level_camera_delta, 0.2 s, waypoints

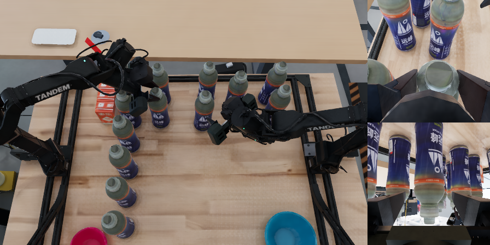R 98 836 426, -59 53 61, -72 0 -69, 77. L -101 798 477, 71 70 7, 11 0 -99, 39. Camera 1018, -1 91 42, 100 1 0

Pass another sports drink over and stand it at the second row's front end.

R485515515500500499501 L500504500500499500509
